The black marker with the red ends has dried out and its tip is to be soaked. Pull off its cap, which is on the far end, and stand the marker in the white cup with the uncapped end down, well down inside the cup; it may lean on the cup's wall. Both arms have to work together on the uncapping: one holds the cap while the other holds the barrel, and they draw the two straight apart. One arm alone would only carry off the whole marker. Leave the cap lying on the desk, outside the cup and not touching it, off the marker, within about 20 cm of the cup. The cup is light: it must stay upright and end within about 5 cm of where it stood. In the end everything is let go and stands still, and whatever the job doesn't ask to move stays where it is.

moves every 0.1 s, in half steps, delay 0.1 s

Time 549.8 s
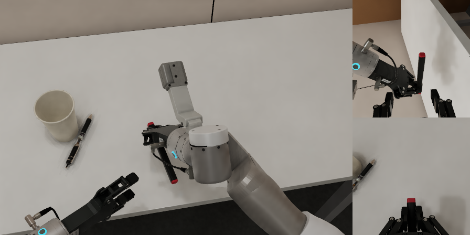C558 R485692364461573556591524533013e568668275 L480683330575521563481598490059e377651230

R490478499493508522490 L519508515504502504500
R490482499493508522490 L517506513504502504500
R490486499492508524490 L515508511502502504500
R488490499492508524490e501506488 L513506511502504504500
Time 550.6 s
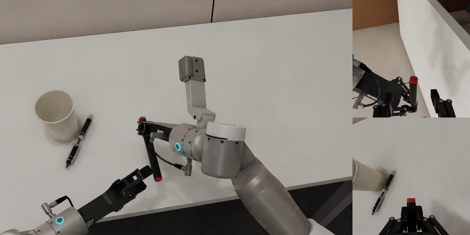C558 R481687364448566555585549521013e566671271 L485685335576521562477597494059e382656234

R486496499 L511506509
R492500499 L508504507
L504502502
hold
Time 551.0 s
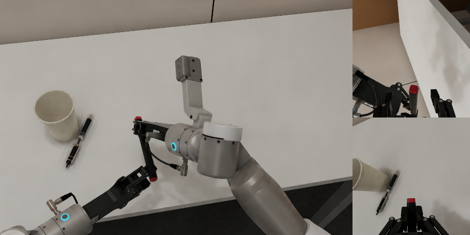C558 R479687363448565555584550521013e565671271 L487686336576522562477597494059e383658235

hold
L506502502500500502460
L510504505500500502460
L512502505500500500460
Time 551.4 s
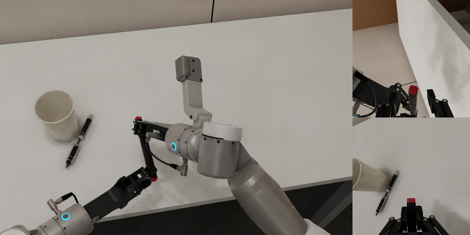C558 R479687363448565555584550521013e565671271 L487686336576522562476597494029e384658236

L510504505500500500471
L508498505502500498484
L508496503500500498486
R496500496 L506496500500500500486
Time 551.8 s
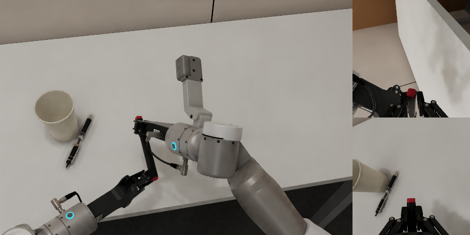C558 R479687364448565555584549521013e565671271 L488687337575523562476597494015e385659236

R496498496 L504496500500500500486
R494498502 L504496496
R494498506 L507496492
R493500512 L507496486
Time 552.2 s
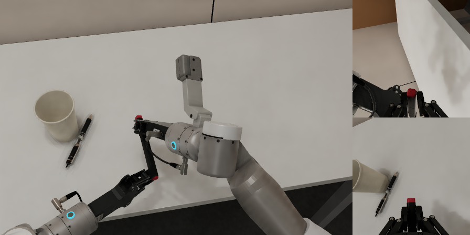C558 R479687364448566555584550521013e565671272 L488687337574523563476597493015e385659236

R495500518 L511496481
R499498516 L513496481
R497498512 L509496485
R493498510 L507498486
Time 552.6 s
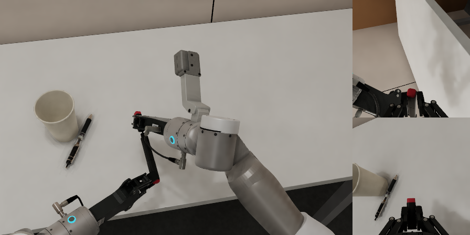C558 R478687367448566555584550521013e564670274 L489687335575523562476597493015e384659235

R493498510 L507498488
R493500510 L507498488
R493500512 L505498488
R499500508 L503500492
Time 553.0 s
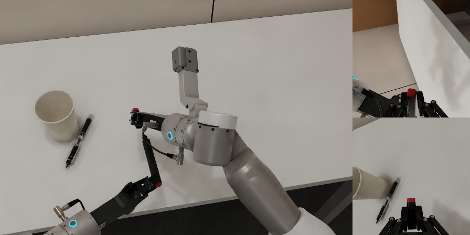C558 R477687369448565555584550521013e563669275 L490686333575522562476597494015e384659234

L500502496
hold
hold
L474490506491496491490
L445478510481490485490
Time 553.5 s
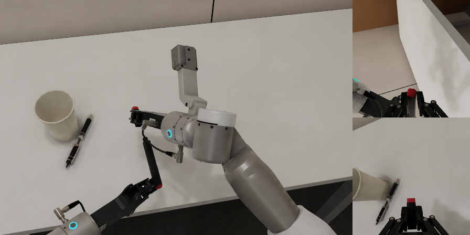C558 R477687370448565555584550521013e562669276 L489686332575522562479597490015e383658233

L447478513487490489490
L456476523489490491490
L455470537485490489490
L451464547485490489490
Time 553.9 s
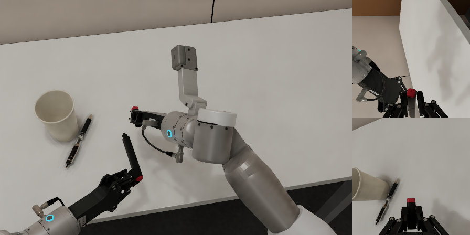C558 R477687370448565555584550521013e562669276 L479681337573523565489597477015e379654232

L466474534490494493490
R500500502 L468476536491492491490
R500500504 L463472546487490489490
R500500504500498498490 L456464557485488489490
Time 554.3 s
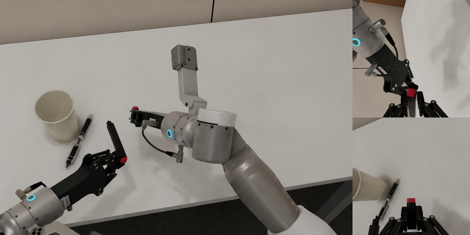C558 R477686370448565555584550521013e563669276 L472675344571524567498595468015e378652234

L469474540490492493490
R497506510502494496490 L471472540493494491490
R497512516504488494490 L467472548487492487490
R501514520507488492490 L458462559485488487490
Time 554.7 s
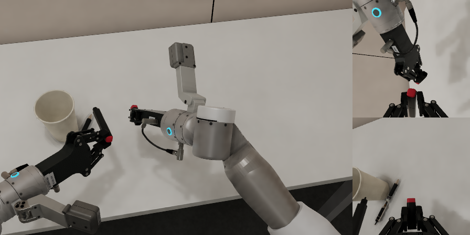C558 R477687371446566553584548526013e563667278 L465670353569526568507591459015e378652238

R501510514504492494490 L473474540491492491490
R499514508502490494490 L473472540491492491490
R499516510505488492490 L467472546483490487490
R501518512505488490490 L460462557485488487490
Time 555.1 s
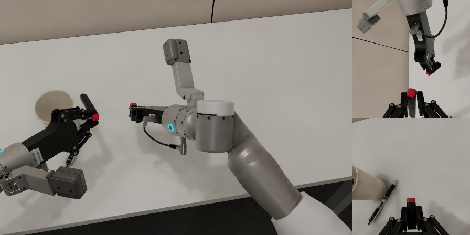C558 R477689374445566551584543534013e565664281 L459665361566528570516585450015e379652243

R499518510507484488490 L458462555481486485490
R499520510509480489490 L456462555477484480490
R503514508505488492490 L472474536487490487490
R503514508505488490490 L476480528487490487490
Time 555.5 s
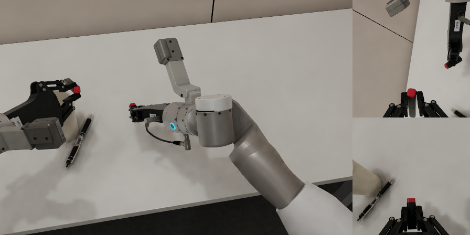C558 R476692376444567548582536545013e568661285 L451659371563530572530576442015e381653249

R500514506507482488490 L472482528477486480490
R501518508509480487490 L466476532475484478490
R501516508509480487490 L470478526475484478490
R502514506509480487490 L473484518475484478490
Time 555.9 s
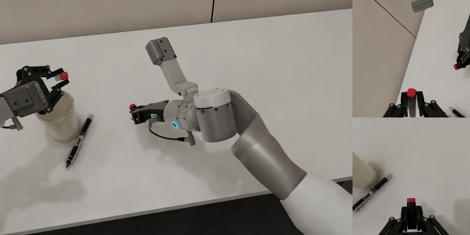C558 R476695376443569544577527558013e570656289 L445657376560535572546559434015e382653253

R504512506509480489490 L477486515475484478490
R504512506509480489490 L479490511473484480490
R504512506509480487490 L484488507473484480490
R502510506509480487490 L486490503475484478490
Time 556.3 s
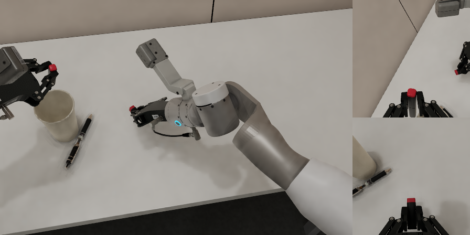C558 R476697377442571540569517570013e572650294 L441655377556541572561538430015e384653256

R502510506509480487490 L488492501475484478490
R504510506509480487490 L486494501475484478490
R504510506509480487490 L486492501475484478490
R503510508509480489490 L486494499475484478490
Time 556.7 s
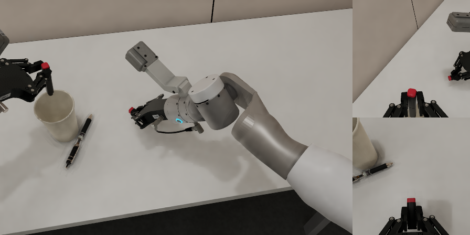C558 R476699378443574536559506581013e572645298 L438655377555546570573514433015e386654257

R502510506509480489490 L488494499475484478490
R502508504507488492490 L494496500487490487490
L498494502496498496490
hold
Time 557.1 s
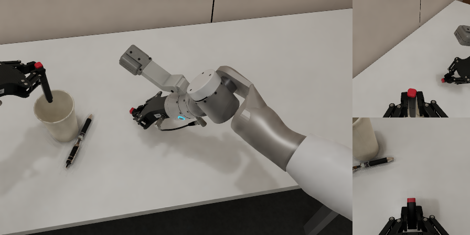C558 R476700378444575534552500586013e572641300 L436654377554549569579500438015e388655259

hold
hold
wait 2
R489504507 L498530506
R479510513 L495558512
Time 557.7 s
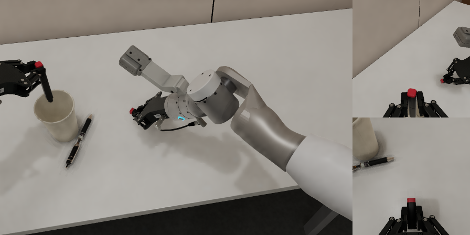C558 R476701379444575534552500586013e571641300 L436655377555548569578500438015e388655259

R483508509 L497552508
R487508507 L500548504496498502490
R487510511 L500552506
R483514509 L500562502496500502490
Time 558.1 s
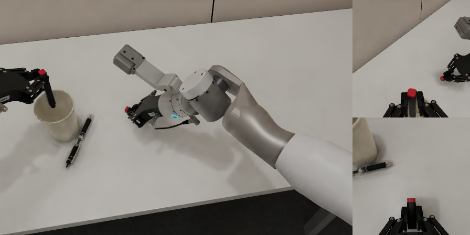C558 R472703381444575534551500586013e567641301 L435666379554549568579500438015e389657258

R487514509 L500556500
R491514507 L500544502498500502490
R492512505 L502540500496500502490
R494512504 L502532500
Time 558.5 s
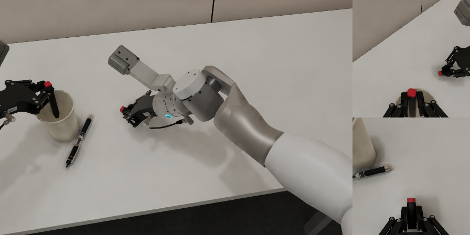C558 R470705382444575534551500586013e563641302 L435675379553552567578500438015e390658257

R494512502 L502528500498500504490
R498512502 L500526500
R498512502 L502520500498500502490
R498514500 L500518500
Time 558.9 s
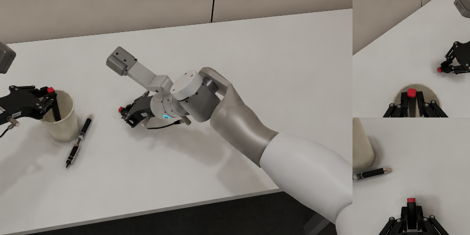C558 R469707383444575534551500586013e561642302 L435679379552553566578500438015e390658257

R498514500 L502518500
R498516498 L502518502
R500514498 L502518500
R500514498 L502516500
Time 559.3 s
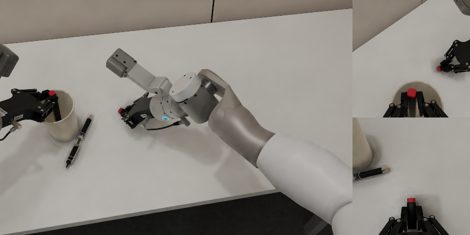C558 R469709383444575534551500586013e560642302 L435682379552554566578500438015e390659256

R500514500 L502516500
R500510498 L502512500
R500506496 L500506500
R500504498
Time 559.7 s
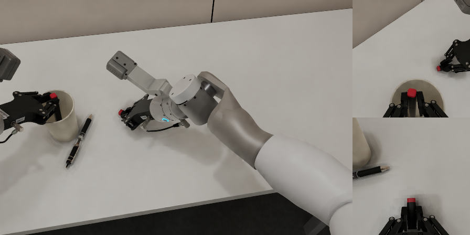C558 R468710383444575534551500586013e559643302 L435684379552554566578500438015e391659256

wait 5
R500502498500500500518 L500502500498500500516
R500500500500500500518 L500502500498500500516
R500500500500500500515 L502498500500500500514
hold
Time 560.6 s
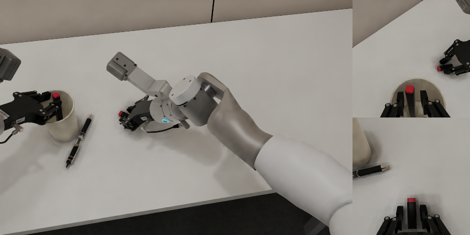C558 R468711383444575534551500586029e559643302 L435685379552554566579500438029e391659256

hold
hold
hold
R508470495 L495470492509500493500
R519442489 L487442483519500485500
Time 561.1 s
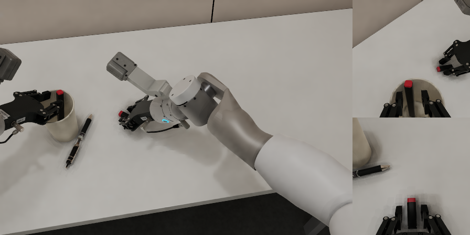C558 R469710382444576533551500586030e562642302 L436682379553552567578499438029e390660254

R535418482 L470424468523500483500
R546410475 L461420455523500483500
R529444484 L472452470513500491500
R506476496 L489488489
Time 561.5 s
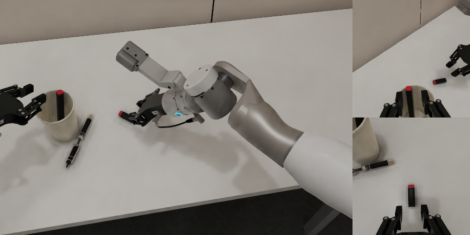C558 R476696379444575534552500586030e571640301 L430668373558536573578500438029e388661246

R498496498
hold
hold
hold
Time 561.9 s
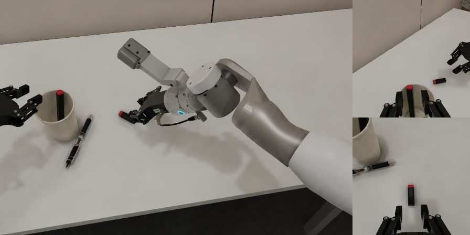C558 R476696379444575534551500586030e572639301 L430669373558536573578500438029e388661245

hold
hold
hold
hold
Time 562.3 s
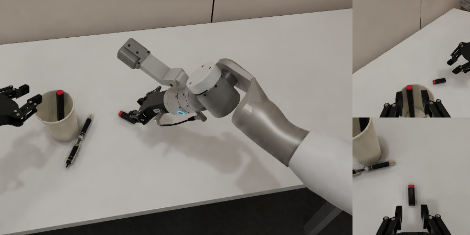C558 R476695378444575534551500586030e572639301 L430668373558536573578500438029e388660245

hold
hold
hold
hold
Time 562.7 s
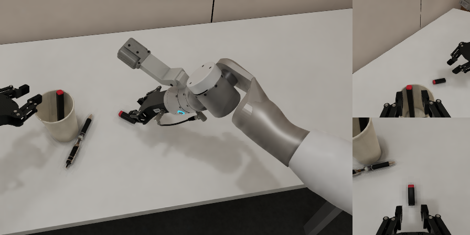C558 R476695378444575534551500586030e572639301 L430668373558536573578500438029e388660245

hold
hold
hold
hold
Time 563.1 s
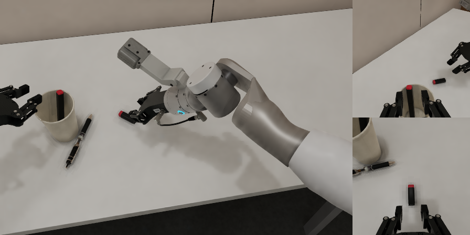C558 R476695378444575534551500586030e572639301 L430668373558536573578500438029e388660245

done
